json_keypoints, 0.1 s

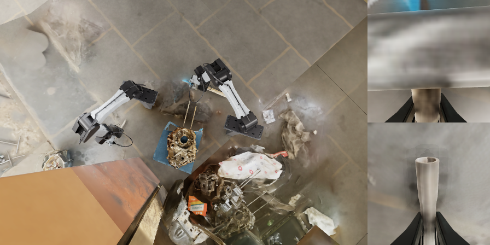R 245 -448 28, -8 2 -100, -14 -99 -1, 15. L -263 23 30, -9 -1 -100, -99 7 9, 22. Camera 217 33 1542, -12 -4 -99, -32 95 0
{"right": {"points": [254.8, -449.7, 147.7, 247.4, -430.2, 28.2, 242.6, -465.0, 28.0]}, "left": {"points": [-251.6, 24.8, 149.0, -283.6, 24.5, 31.5, -242.3, 21.8, 27.6]}}

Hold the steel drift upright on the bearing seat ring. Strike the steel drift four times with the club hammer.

{"right": {"points": [246.4, -448.7, 135.7, 235.8, -436.8, 16.4, 233.0, -456.6, 16.3]}, "left": {"points": [-235.8, 43.1, 139.7, -243.3, 43.4, 19.5, -223.3, 42.0, 19.9]}}
